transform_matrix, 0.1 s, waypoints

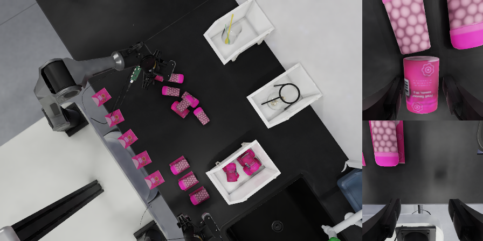R 175 -326 75, -1 1 -100, 0 -100 -1, 60. L 395 250 14, 5 -7 -100, -82 -57 0, 48. Camera 336 -26 935, 4 6 -100, 82 -57 0
right matrix: 1.000 -0.003 -0.010 0.175 -0.003 -1.000 0.007 -0.326 -0.010 -0.007 -1.000 0.075; gripper: 0.060
left matrix: 0.568 -0.821 0.051 0.395 -0.818 -0.571 -0.068 0.250 0.085 -0.003 -0.996 0.014; gripper: 0.048

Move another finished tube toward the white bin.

right matrix: 1.000 0.001 -0.012 0.175 0.001 -1.000 0.004 -0.326 -0.012 -0.004 -1.000 0.074
left matrix: 0.578 -0.814 0.053 0.395 -0.811 -0.581 -0.066 0.251 0.085 -0.005 -0.996 0.027; gripper: 0.028
